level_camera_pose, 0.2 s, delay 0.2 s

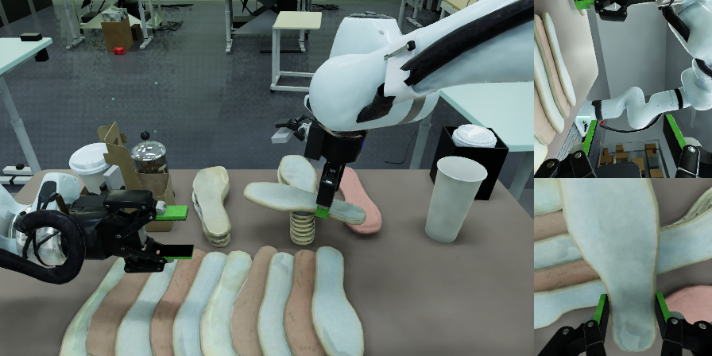R 112 462 591, -12 99 1, 31 3 95, 55. L -116 378 416, 100 0 1, 0 -100 -4, 73. Camera 562, 0 56 83, 100 0 0
R528616398488599501531503595055 L471595354600500501500400496073

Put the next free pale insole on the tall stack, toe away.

R523614410495600500585504553015 L471594354600500500500400496074
